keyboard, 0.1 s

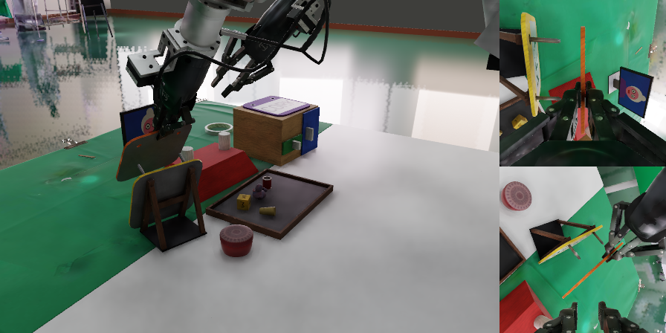R -58 227 928, -68 70 -19, -67 -71 -21, 26. L -171 292 827, -37 80 47, -55 -60 58, 5. Camera 501, 0 40 91, 100 0 0

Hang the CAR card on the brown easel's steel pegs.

L> a3 f9 s1 k1 x5
